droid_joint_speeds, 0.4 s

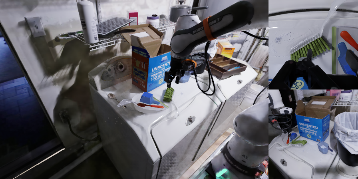R joints -14 -22 9 -148 3 128 -6, 405 -35 138, 0 0 -100, 1 100 0, 66. Camera 17 517 567, 65 -48 -59, -58 -81 1

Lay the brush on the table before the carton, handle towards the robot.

[-0.06, -0.09, 0.05, -0.15, 0.03, 0.05, 0.47, 0.54]
